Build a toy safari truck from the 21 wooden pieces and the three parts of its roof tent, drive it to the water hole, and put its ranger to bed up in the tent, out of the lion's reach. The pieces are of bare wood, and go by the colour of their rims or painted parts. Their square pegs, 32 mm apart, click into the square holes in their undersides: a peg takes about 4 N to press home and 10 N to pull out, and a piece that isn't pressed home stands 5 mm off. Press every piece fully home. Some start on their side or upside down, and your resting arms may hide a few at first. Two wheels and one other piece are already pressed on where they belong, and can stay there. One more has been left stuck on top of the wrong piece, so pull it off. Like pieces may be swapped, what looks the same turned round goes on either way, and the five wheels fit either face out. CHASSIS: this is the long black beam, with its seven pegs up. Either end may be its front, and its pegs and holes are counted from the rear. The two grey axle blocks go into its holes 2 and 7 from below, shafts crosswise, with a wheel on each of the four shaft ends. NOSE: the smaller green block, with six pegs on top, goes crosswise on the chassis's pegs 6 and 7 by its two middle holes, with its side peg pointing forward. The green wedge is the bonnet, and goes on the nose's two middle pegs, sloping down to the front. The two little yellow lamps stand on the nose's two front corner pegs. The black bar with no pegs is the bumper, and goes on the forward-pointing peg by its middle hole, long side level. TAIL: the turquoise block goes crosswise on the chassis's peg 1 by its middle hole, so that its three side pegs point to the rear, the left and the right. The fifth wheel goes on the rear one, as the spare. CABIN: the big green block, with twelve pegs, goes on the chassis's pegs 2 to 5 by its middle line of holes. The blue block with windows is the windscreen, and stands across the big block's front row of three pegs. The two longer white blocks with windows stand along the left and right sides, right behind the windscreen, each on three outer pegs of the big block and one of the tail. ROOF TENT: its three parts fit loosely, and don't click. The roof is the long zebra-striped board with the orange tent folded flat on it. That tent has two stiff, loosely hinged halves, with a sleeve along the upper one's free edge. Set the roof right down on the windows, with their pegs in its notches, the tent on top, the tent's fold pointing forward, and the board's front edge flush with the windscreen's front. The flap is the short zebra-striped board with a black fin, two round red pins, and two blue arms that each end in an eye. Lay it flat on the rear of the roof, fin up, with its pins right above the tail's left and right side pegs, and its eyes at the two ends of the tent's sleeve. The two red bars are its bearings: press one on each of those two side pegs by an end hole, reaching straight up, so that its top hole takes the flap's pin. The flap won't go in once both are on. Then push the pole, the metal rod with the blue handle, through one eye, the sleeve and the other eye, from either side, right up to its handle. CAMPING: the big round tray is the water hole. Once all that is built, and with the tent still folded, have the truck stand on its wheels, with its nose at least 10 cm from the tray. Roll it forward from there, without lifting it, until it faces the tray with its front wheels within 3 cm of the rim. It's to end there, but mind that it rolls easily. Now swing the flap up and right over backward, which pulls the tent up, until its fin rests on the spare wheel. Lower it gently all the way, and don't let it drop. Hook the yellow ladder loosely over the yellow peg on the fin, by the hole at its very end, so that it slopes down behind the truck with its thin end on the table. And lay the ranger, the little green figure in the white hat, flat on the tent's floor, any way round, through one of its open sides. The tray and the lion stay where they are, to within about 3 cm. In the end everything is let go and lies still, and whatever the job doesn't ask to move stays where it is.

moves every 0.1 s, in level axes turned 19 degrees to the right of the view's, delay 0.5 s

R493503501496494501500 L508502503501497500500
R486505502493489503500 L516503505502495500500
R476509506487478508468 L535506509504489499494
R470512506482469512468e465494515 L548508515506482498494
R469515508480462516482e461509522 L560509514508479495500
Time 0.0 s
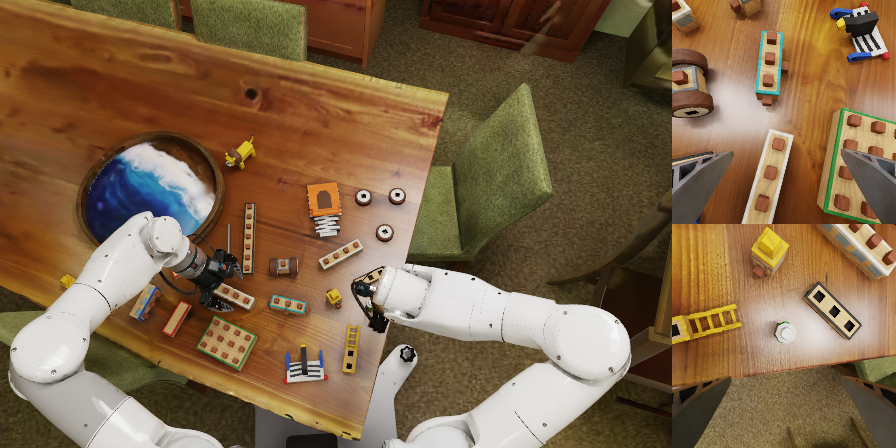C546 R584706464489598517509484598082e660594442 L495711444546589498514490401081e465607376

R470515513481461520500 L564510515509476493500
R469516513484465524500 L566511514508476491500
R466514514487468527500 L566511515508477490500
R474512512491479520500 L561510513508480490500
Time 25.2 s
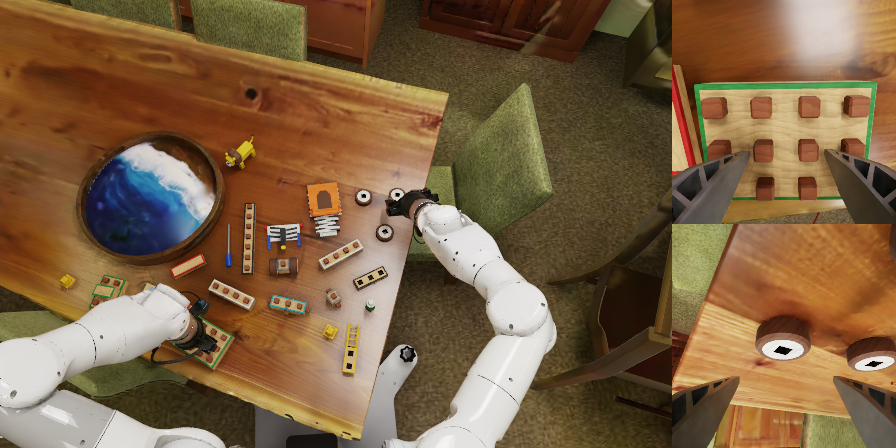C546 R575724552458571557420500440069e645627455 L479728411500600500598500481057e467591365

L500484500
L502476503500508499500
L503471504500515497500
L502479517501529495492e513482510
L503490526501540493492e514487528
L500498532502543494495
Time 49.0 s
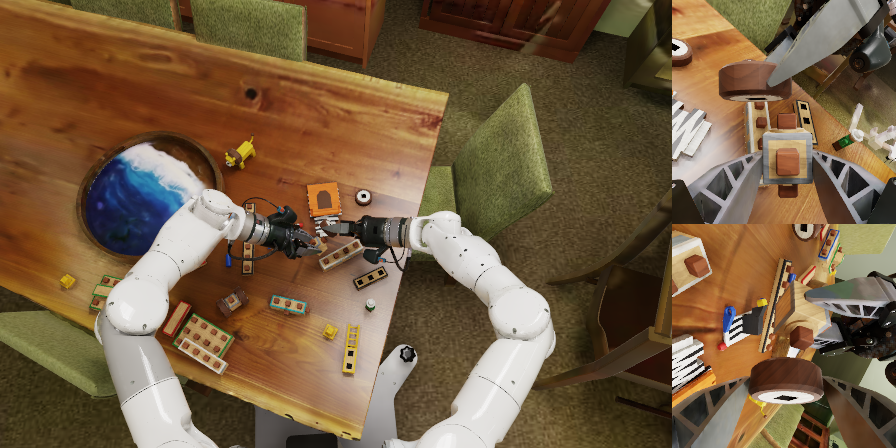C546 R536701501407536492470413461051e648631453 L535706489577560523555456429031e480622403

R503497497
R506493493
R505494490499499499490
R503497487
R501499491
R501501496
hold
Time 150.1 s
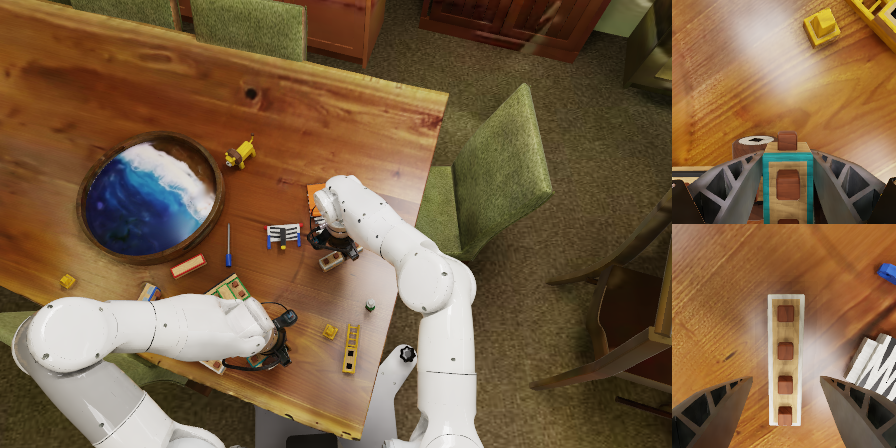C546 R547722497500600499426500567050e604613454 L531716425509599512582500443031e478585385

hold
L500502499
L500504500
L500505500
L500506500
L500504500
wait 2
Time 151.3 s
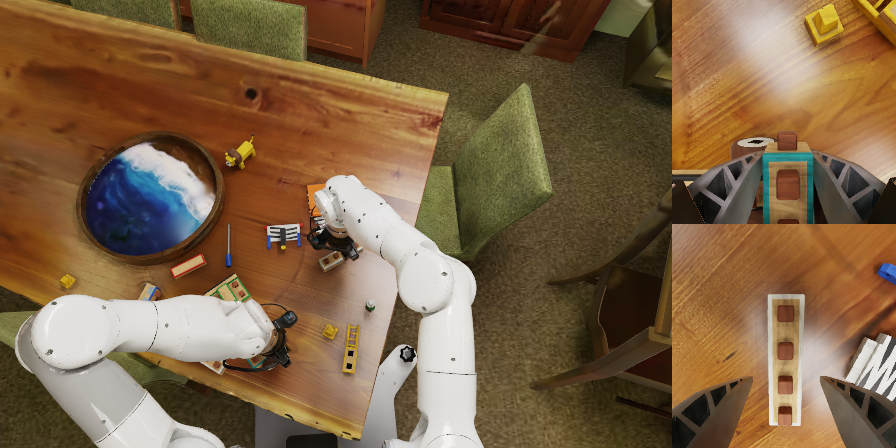C546 R547722497500600499426500567050e604613454 L531718424509599513582500443031e478587387

L499507498
L499504498
L499503498
L499502497
L499502497
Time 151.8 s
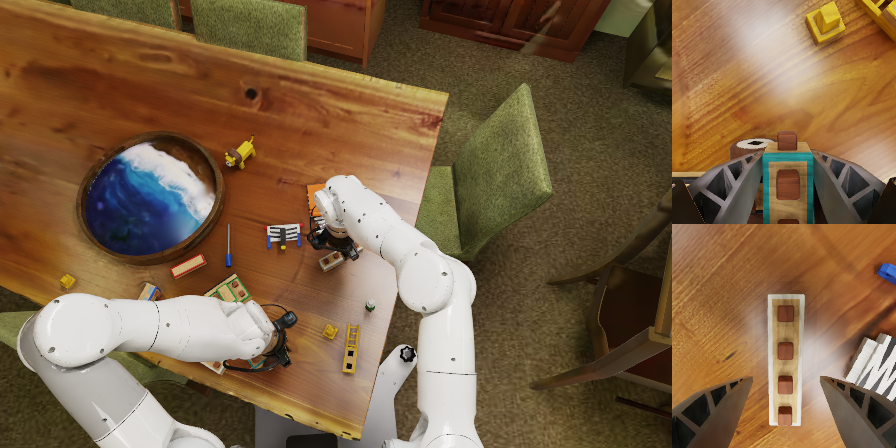C546 R547722497500600499426500567050e604613454 L531720424509599513582500443031e478587387

L498502497
L499502497
L499502497
L498502497
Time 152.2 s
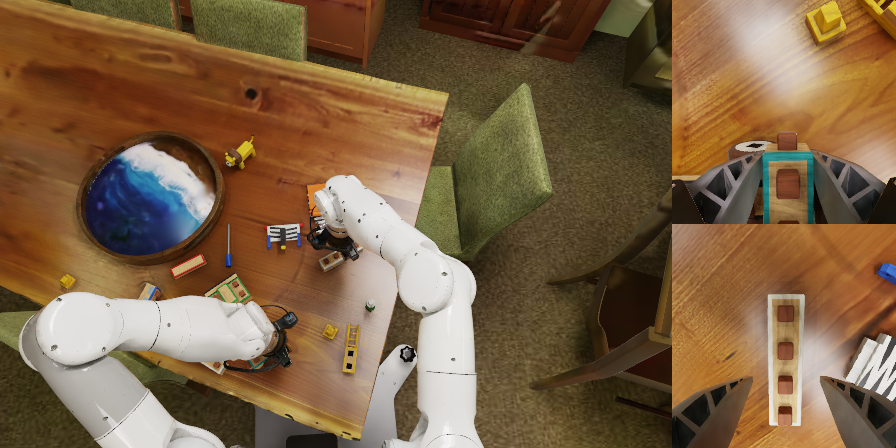C546 R547722497500600499426500567050e604613454 L531720425509599514582500443031e478588388

L499501499
L500500500500500500490
L500500500500500500514
L500500500500500500514
L500500500500500500510
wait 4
L499493499
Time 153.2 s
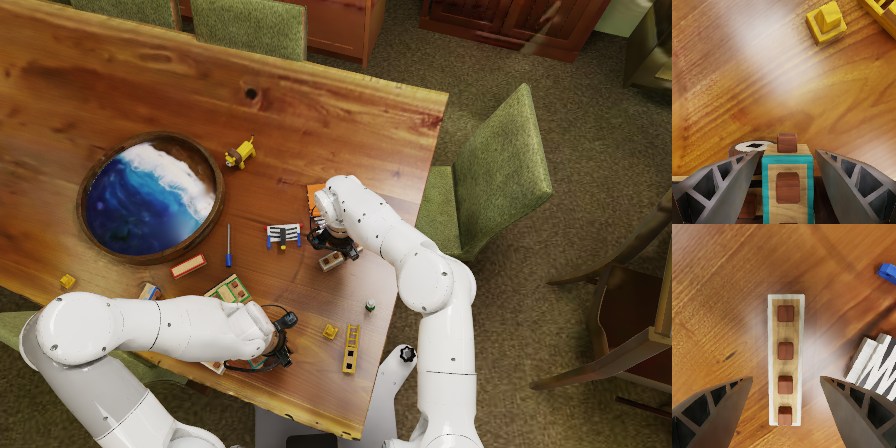C546 R547722497500600499426500567050e604613454 L531720425509599514582500443043e478588388

L499486499
L498472497499498500500
L496462496499497500500
L475466494497492500515
L455474488494487500515
L444491488494485501508
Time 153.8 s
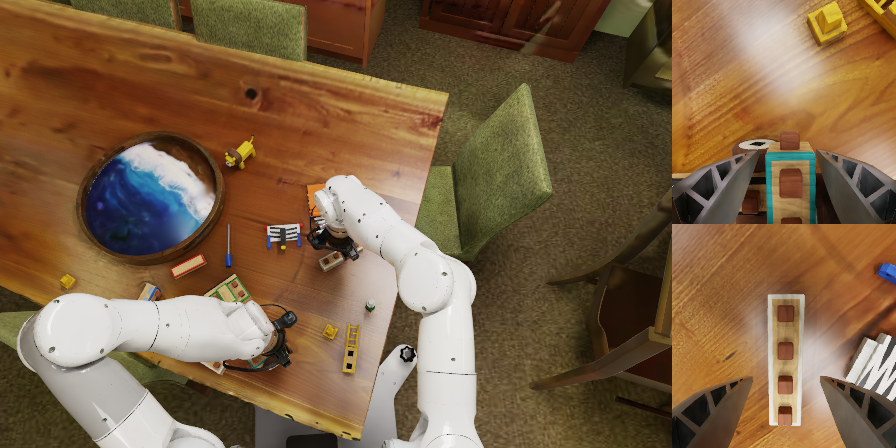C546 R547722497500600499426500567050e604613454 L530717425509599514582501443043e478586384

L441504489495485502500e496496473
L440513486494486502500e502494486
L437517487495487503500
L444521487495488502500
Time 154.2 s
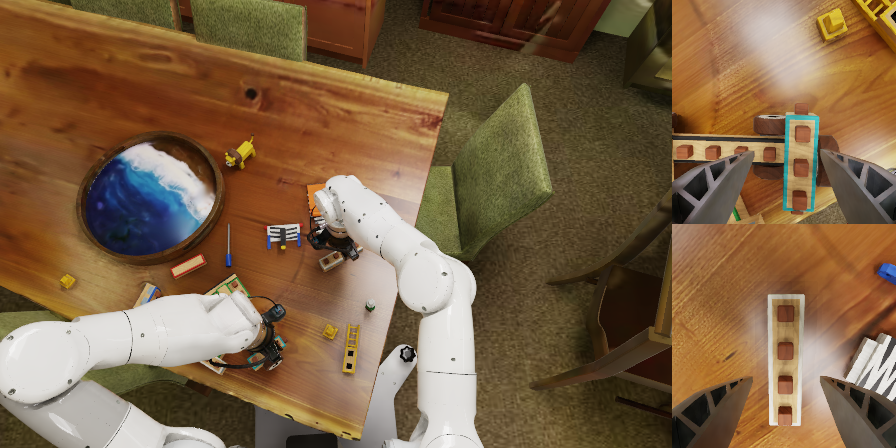C546 R547722497500600499426500567050e604613454 L520704421506599508588498452057e476580371

L451522489496490501500e501500507
L466517492497494501500e507494513
L475511493498496502500
L491505497
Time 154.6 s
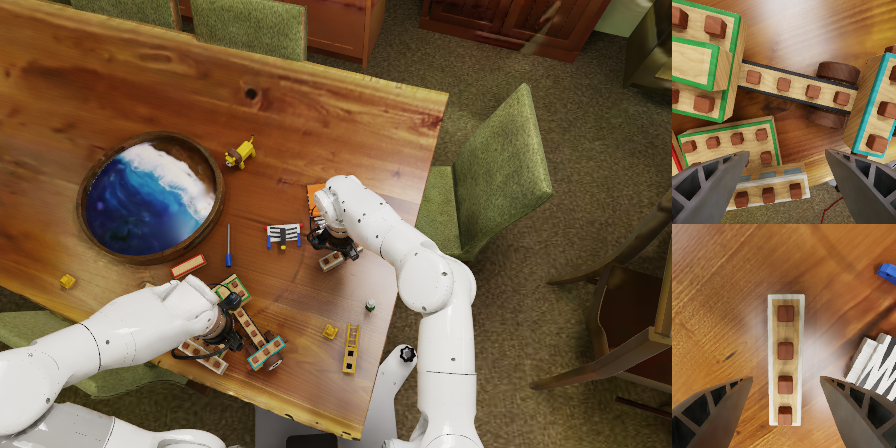C546 R547722497500600499426500567050e604613454 L494708416502600502595499469057e473580362

L498501499e502498503
Le503497503
hold
hold
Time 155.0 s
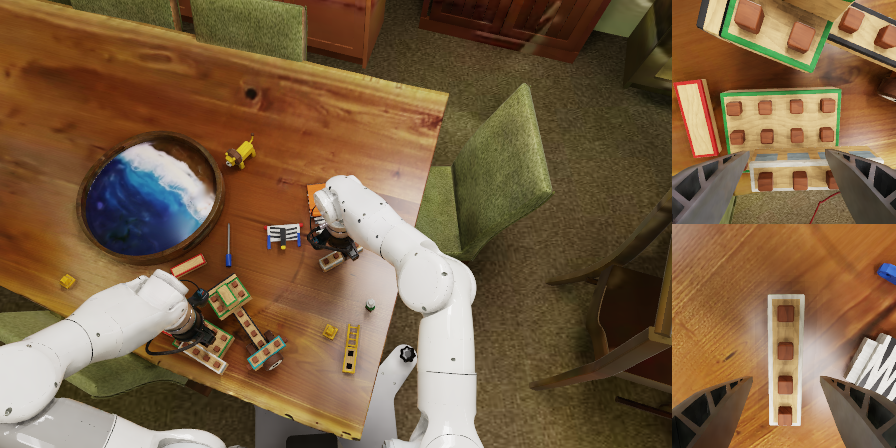C546 R547722497500600499426500567050e604613454 L479715413500600498598500479057e473581363

hold
L503507499501500499500
L505515498503500499500
L504523496
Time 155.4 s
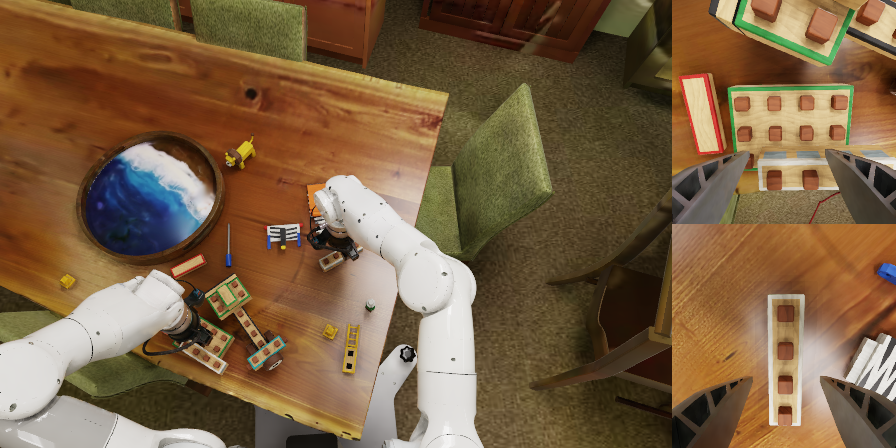C546 R547722497500600499426500567050e604613454 L479716413500600498598500480057e472581364

L503527496
L500522499
L499515500
L499507501500500500475
L500502500500500500475
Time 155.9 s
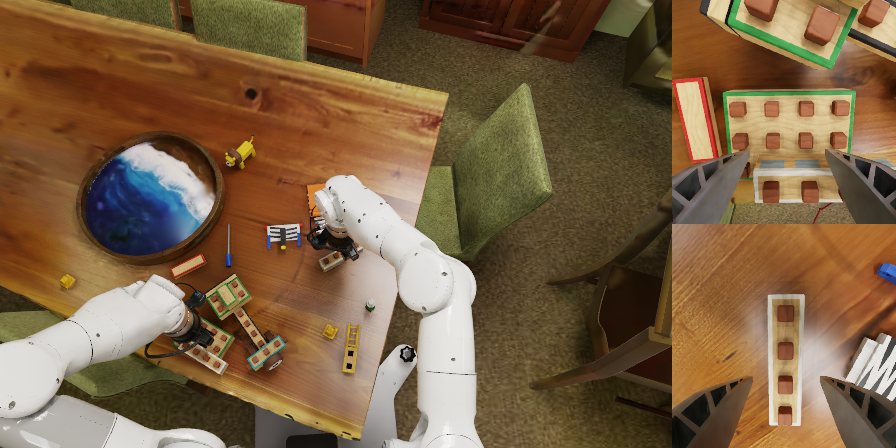C546 R547722497500600499426500567050e604613454 L480721412501600501598499480057e471584365

L500500501500500500486
L501501500500500500488
L501500500500500500488
L501500500500500500488
